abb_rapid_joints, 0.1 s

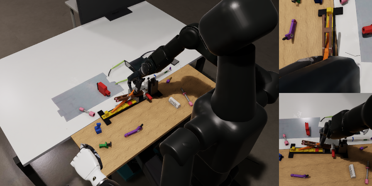R joints -111 -3 140 17 109 19 -15, 480 56 78, -18 48 -86, 98 2 -19, 9, tips -30 92 168, -32 128 174, -33 99 117, -52 101 114, -69 103 109. L joints 29 32 35 -36 13 2 -12, 277 396 163, 78 -40 -49, 63 45 64, 15, tips -7 92 172, -7 131 183, 6 98 122, 25 101 123, 44 103 122. Camera -267 552 1054, 55 -39 -74, -58 -81 0
T_ROB_R: MoveAbsJ [-111.4,-2.8,140.4,17.3,108.5,19.0,-15.1], vmax, fine, tool0;
T_ROB_R: g_MoveTo 8.7;
T_ROB_R: Set_thumb [-30.4,91.9,167.9];
T_ROB_R: Set_index [-31.8,127.9,174.5];
T_ROB_R: Set_middle [-32.6,98.6,117.1];
T_ROB_R: Set_ring [-51.5,100.6,113.6];
T_ROB_R: Set_little [-69.4,102.9,108.6];
T_ROB_L: MoveAbsJ [28.9,32.0,35.1,-36.0,13.0,2.5,-11.6], vmax, fine, tool0;
T_ROB_L: g_MoveTo 14.7;
T_ROB_L: Set_thumb [-7.2,91.9,171.9];
T_ROB_L: Set_index [-6.6,131.1,183.0];
T_ROB_L: Set_middle [6.2,98.1,122.3];
T_ROB_L: Set_ring [25.5,100.5,123.3];
T_ROB_L: Set_little [43.9,102.9,122.1];

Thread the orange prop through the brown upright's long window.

T_ROB_R: MoveAbsJ [-111.0,-2.4,139.9,17.6,108.6,18.6,-15.4], vmax, fine, tool0;
T_ROB_R: g_MoveTo 0.0;
T_ROB_R: Set_thumb [-30.4,91.6,168.0];
T_ROB_R: Set_middle [-32.5,98.6,117.1];
T_ROB_L: g_MoveTo 0.0;
T_ROB_L: Set_thumb [-7.1,91.7,171.9];
T_ROB_L: Set_index [-6.6,130.5,182.8];
